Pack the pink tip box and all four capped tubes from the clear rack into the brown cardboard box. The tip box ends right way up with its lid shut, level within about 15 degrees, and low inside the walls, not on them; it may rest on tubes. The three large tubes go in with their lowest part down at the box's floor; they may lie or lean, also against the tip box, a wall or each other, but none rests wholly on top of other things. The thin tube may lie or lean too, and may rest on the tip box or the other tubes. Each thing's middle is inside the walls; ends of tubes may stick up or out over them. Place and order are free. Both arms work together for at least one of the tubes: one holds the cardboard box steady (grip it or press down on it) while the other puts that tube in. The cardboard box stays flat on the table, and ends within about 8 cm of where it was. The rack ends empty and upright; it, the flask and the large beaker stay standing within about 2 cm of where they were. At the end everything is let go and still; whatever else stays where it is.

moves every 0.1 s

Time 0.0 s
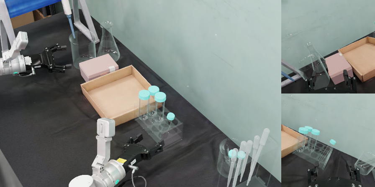C542 R508728461561510579577467445071e420702348 L437728554594508535531531410070e305705503

L514499494496498503468
L527498488492495506468
L547494486487494507478
L557496492483492509494
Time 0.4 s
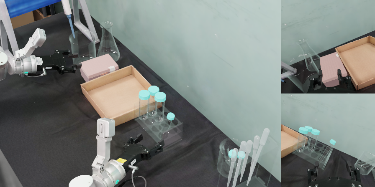C542 R508728461561510579577467445071e420702348 L449731552588524540535521409039e315706502

L558498507483491509500
L554501518485492509500
L549505527486492509500
L549504529485492509500
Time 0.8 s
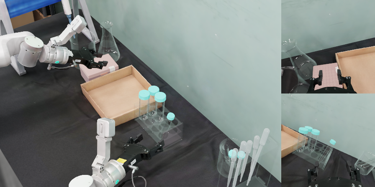C542 R508728461561510579577467445071e420702348 L469734559578546542544507411039e343699502

L542503524487493508500
L534500520490494506500
L519499511495497503500
L507497503
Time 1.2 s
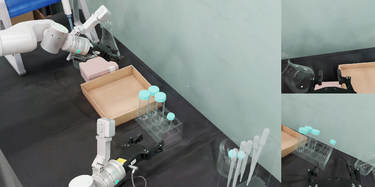C542 R508728461561510579577467445071e420702348 L480735565572556541550500413039e363684502

hold
hold
hold
R500500500500500500460 L500504499
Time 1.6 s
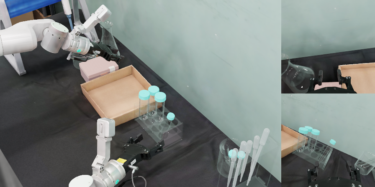C542 R508728461561510579577467445065e420702348 L480735565572556541550500413039e363683502

R500500500500500500460 L500507499
R500500500500500500460 L500510500
R500500500500500500460 L501511500
R500500500500500500471 L500510499
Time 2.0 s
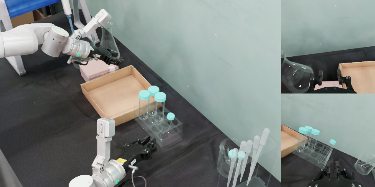C542 R508728461561510579577467445013e420702348 L480739565572556541550500413039e365682501

R500500500500500500487 L500508499
L497504497
L494501496
L489501495
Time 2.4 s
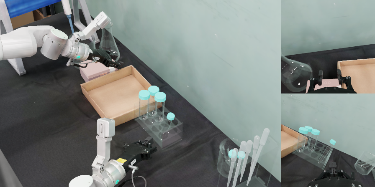C542 R508728461561510579577467445000e420702348 L478740564572556541549500413039e362686501

L485502494
R489500510498499502500 L477503489498500502500
R477500520496497503500 L471504485497500504500e466524506
R461499534494494504500 L466505483497500506500e465522505
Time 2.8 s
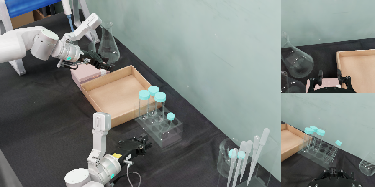C542 R502729465559516579579467449000e420703349 L470740559570560540550499413039e351695502

R454500541493494506500 L464505480498501508500
R450496546493493506500 L464503478496500507500
R450495546493493505500 L464502480496500506500
R451495546494493505500 L470501484497500505500
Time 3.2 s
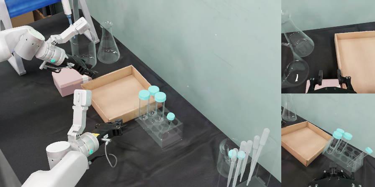C542 R483730482550531581586468460000e420705355 L456741550564568536549500413039e341702501

R451495546494493506500 L475501487497500505500
R452496546493493506500 L486488494498499502500
R452497547493493506500 L494475502
R455501548493494506500 L491478506493492495500e497502498
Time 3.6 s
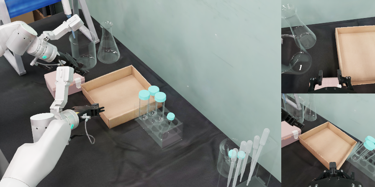C542 R465731499539545580591472471000e420707369 L450736548561571535552497415039e338704499

R458506547493494506500 L485487506486486491500e495509488
R464510544494494505500 L477497507484483491500
R469513540495494504500 L475500505483483491500
R472518538494495504500 L475500505483484491500
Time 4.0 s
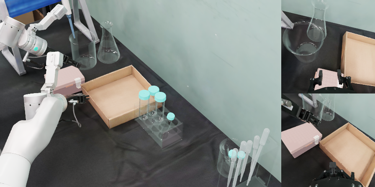C542 R451737514530555578595477480000e419707385 L442734551562571533568473432039e336709492

R473520538494495505500 L475500506483483491500e491510485
R478517532495495504500 L479499505486486492500e489506493
R483513526496496503500 L480500507490489495500
R491506515 L489500505495494497500
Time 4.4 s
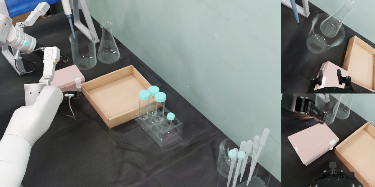C542 R444744525523562576597480487000e418704397 L434734553563571532575455451039e334712487

R496500507 L498500501e497501500
R499499502
hold
hold
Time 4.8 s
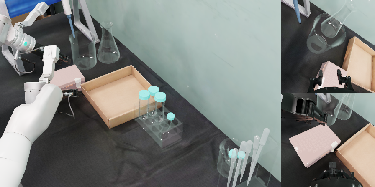C542 R443744526522562576597481487000e417703398 L434734553564570532575454452039e333712487

hold
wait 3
R500502502 L502502498500500500532
R499505504 L504504497500500500532
R498507507 L505509496500500500522
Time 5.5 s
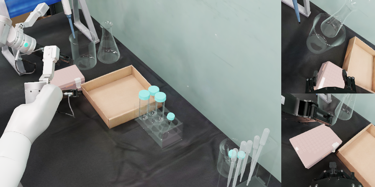C542 R443745527522562576597481487000e417703399 L435735553563570532575454452066e333712488

R498509509 L506513495500500500506e490498512
R498506509 L505517494e487498513
R497504509 L500520498
R496501509e505493508 L502513494
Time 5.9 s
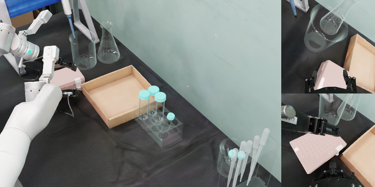C542 R441748531521562576597482487000e416702403 L436741551564570532575454452069e329712490

R496500509e506492508 L504506491
R500499507 L506500491
R500499505 L506499491
R497497504 L505498492e499499503
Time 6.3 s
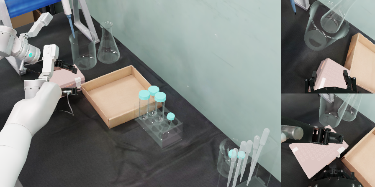C542 R441748533523562575597480487000e417700405 L437742550562571534576455453070e330712489

R496495503 L505496492e499498504
R496485503e509495500 L505487493
R496476504e512493500 L505477493
R498466504 L507467494499502498500
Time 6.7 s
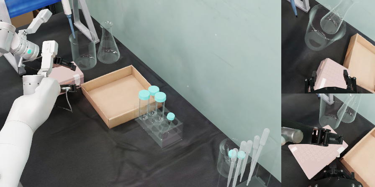C542 R441745533522563574597481487000e420699405 L436738550561572534577457453070e330711490

R498463503 L508465493499502498500
R507465502 L517467492499501497500e514492509
R516469501 L525470491499501497500e517490511
R527481498 L535482488
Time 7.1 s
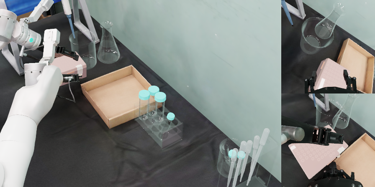C542 R445733532522563575597480487000e425696404 L441726549561571534577456454070e336708493

R535490497502498500500e526482493 L543492486499501498500
R541497494e527481493 L547498483499500499500
R543496494501498499500 L548497482
R542495494501498499500 L547497482499501499500e528481507
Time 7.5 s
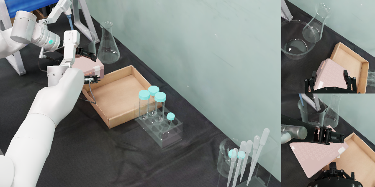C542 R459733530520562576598481489000e432690402 L454726547560571536578456455070e346704493

R541496494501498499500 L546497483e527478508
R540496495501498499500 L546497484500501499500
R540496495500498500500 L546496484
R540497495500498500500 L546498483499500499500
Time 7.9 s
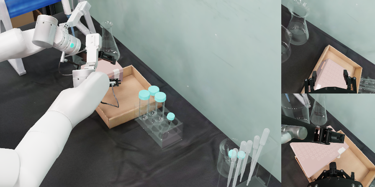C542 R475734527518562576598482492000e438684402 L470727544560571537579456457070e358695495

R540497496501498499500 L545499484
R527507498 L533507486e522475501
R514515501 L520515489499501499500e512483503
R500517504 L509517494
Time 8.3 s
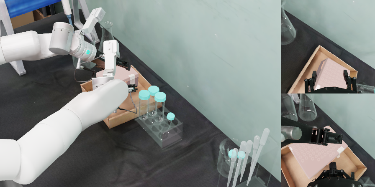C542 R488738524518562576598480492000e439680406 L482732541560571537579455458070e367686495

R495514504 L505514494
R495506504 L505506494
R495502503 L505500493
R495499504 L505497493
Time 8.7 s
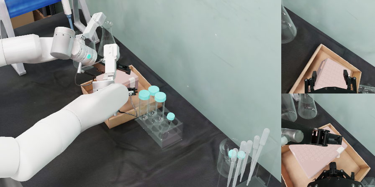C542 R488741524518562576598481492000e437680408 L482735541560571537579455459070e367686495

R495498503 L505496493
R495498503 L505496493
R496498503 L505496493
R496499503 L505497493
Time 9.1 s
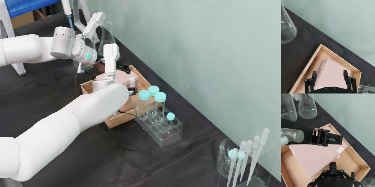C542 R488741524518562576598480493000e437680407 L482735541559571537579455458070e367686495

R496499503 L505497494
R496499503 L505497494
R496499503 L505497494
R496499503 L504497494
R495498503 L504497494
R495498504 L504497494
R495498504 L504498494
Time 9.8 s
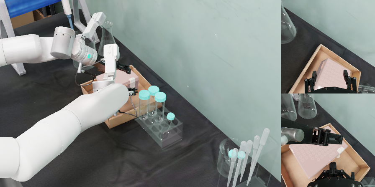C542 R488741524518562576598480493000e437680407 L482735541560571537579455458070e367685495

R496499504 L504498494
R495498504 L504498494
R495498504 L504498494
R495497504 L504498494
R496497503 L504498494
R496498503 L504498494
R496498504 L504498494
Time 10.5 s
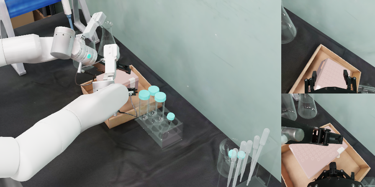C542 R488741524518562576598480493000e437680408 L482734541560571537579455458070e367685495

R496498504 L504498494
R495498503 L504498494
R495497503 L504498494
R496497504 L504498494
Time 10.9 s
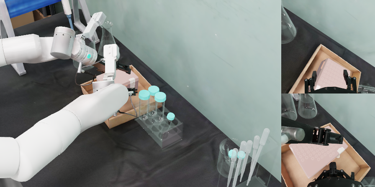C542 R488741524518562576598480493000e437680407 L482734541560571537579455458070e367685495

R496498504 L504498494
R496498504 L504498494
R496497504 L504498494
R496497504 L504498494
R496501504 L504502494
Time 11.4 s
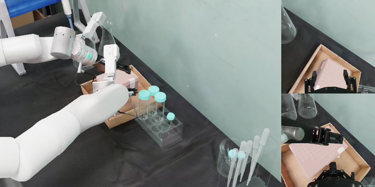C542 R488741524518562576598480493000e437680407 L482734541560571537579455458070e367685495

R497505503 L505505494
R496510503 L505511494500502500500
R496513504501500500500 L505513495
R495512504 L504512495499502500500
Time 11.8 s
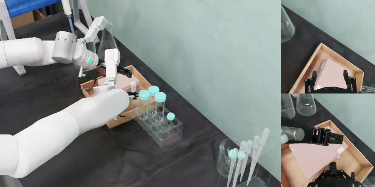C542 R489746524519562576598480492000e435680410 L483739541560571537579455457070e368685494

R495510504 L504510495e501496503
R498505499 L500504500e497498508
R499501496 L496500507
R500500497 L496490506
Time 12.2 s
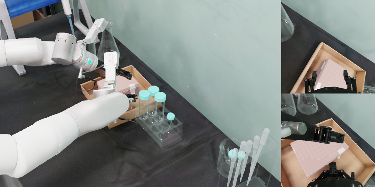C542 R488747524518561577598481493000e435681410 L483740541561571535578455457070e367684496

R503502496 L497482504
R502502499499502499500 L499475505
R500502502 L498473506
R497502505500502497500 L490483505503504502500
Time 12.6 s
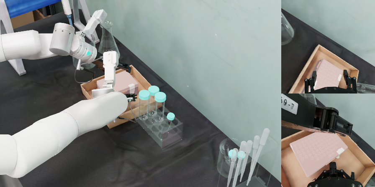C542 R488747524519561577598480492000e434681410 L483733541561571534578455456070e366684498

R496502508500502495500 L483494504506508505500
R494503508499501495500 L470507505508511510500e476507522
R493503508499501496500 L466507503510514512500e473505524
R495503506499501496500 L464505504512516513500
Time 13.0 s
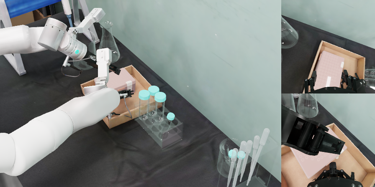C542 R485747528524559577596473490000e432682412 L474731540559575531573468439070e358686505

R497503504500501497500 L464506503511516513500
R500502497 L463506503511515512500
R503502491 L463505503511515512500
R507503486 L469505503509512511500
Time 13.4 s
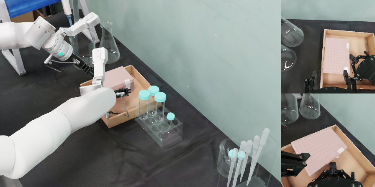C542 R483746530525558578595471490000e432683411 L461733538553580529559490420070e349688512

R509503484 L475503504508509509500
R508503488e508499490 L486502504505505505500
R507503493e505497496 L493501506
R507501496 L496501506
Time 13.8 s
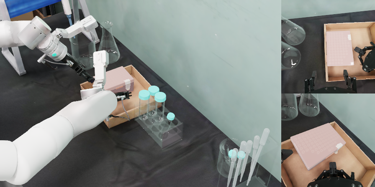C542 R484747527525558577595472490000e435683408 L455734538549582529552499415070e345687514

R507500496 L497501506
R505501496 L497501505
R505502496 L497501505
R504502497 L498501504
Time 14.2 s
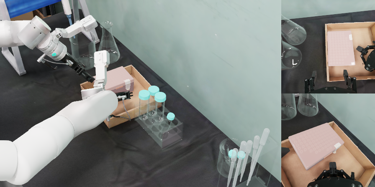C542 R485747526526558577595471490000e435683407 L455734539549582530552500415070e345687514

R503501498 L499500503
L499500502
hold
hold
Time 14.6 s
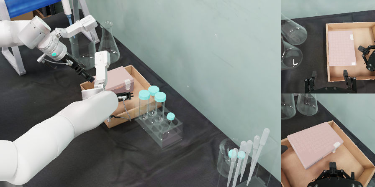C542 R485747526526558577595471489000e435683407 L454734539549582530553500415070e345687514

hold
R500489498499501500540 L500500500500500500460
R499477497500501500540 L500500500500500500460
R500462495501503501540 L500500500500500500469
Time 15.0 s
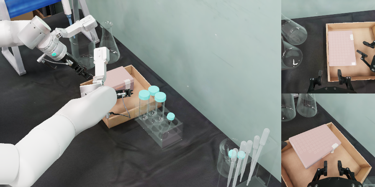C542 R485743525527559576595471489027e437683405 L454734539549582530553500415040e345687514

R503457490501506502523 L500500500500500500488
R506458487502513505510 L499505502e497494506
R509463484502520508500 L498511503e495494507
R506468483502523510500 L497516505
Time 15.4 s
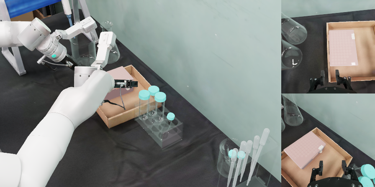C542 R490726518540562568591478466049e439684398 L454737540549582530553500415029e344686516

R505468484503523510500 L498517502
R503474484503522511500 L498518500
R504479483503522511500 L499518499
R507490479503522511500 L499516499
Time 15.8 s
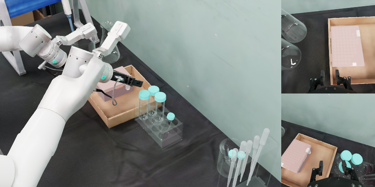C542 R494716510552566554579488439049e434689401 L454742541549582531553500415029e344687516

R508499477503522511500e483510512 L500513498
R509511479502520510500e490505507 L501507497
R512514483502516507500 L501503497
R511518494501509504500 L501501497
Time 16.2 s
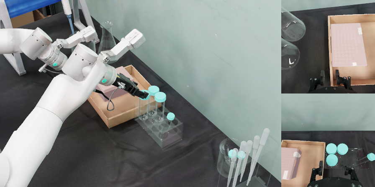C542 R500719500558571540558499419049e429691405 L454745541548582531553500415029e344687515

R510521504500503503500 L501501498
R508517508e512488500 L501501498
R507512507e512489499 L501501498
R507504502
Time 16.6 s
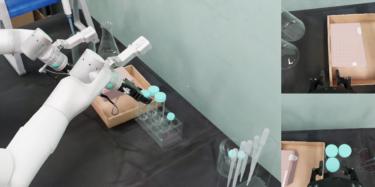C542 R503726502557572539557500418049e432688406 L454746540548582530553500415029e344687515

R503501500
hold
hold
hold
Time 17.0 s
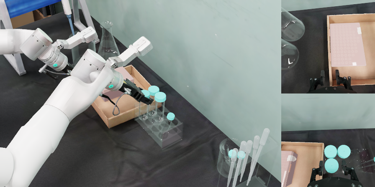C542 R504726502557572539557500418049e432688406 L454746540548582530553500415029e344687515

R499500501501500500478 L500500500500500500471
R499500501501500500478 L500500500500500500471
R499501501500499500485 L500500500500500500482
R499501501500499500494 L500500500500500500495
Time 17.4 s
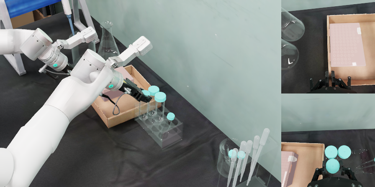C542 R503725503557572540557500418034e432687406 L454746540548582530553500415007e344687515

R499492500500500500494 L500500500500500500494
R500483500500500500494 L500500500500500500494
R501464502501500500504e509488502
R501451504e512482504
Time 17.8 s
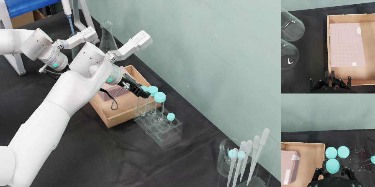C542 R503718502556573539557500418034e433686406 L454746540548582530553500415007e344687515

R505446503
R504451502
R491471511505502494500
R478489521508503488500e493512497
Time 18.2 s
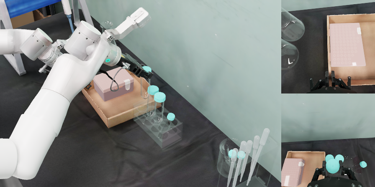C542 R502702505562567541555500416034e434683408 L454746540548582530553500415007e344687515

R465515526510502484500e487525489
R465526523512502480500
R475549512512501481500
R483567503511499482500
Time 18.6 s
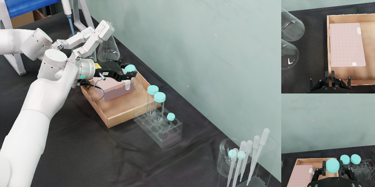C542 R492712513579537549552502415034e428693403 L454746540548582530553500415007e344687515

R491566493504500490500
R491557491499500497500
R484534491499500501500
R474528487497499505500
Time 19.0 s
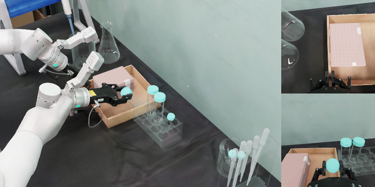C542 R488730510581533549552500414034e423699399 L454746540548582530553500415007e344687515

R473527485496499507500e498509484
R476528485496499507500e498507486
R483521489496499504490
R488515493498500503490
